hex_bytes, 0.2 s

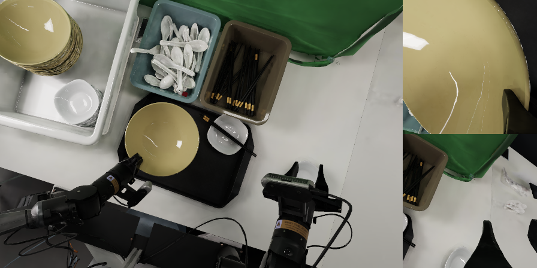R 221 582 -33, 42 55 72, 86 -50 -12, 44. L -190 835 -23, 34 85 39, -63 52 -58, 3. Camera 966, 0 100 7, 100 0 0

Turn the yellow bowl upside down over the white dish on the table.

7F78077FF8008008008C88028068037F27FB7FAFFF
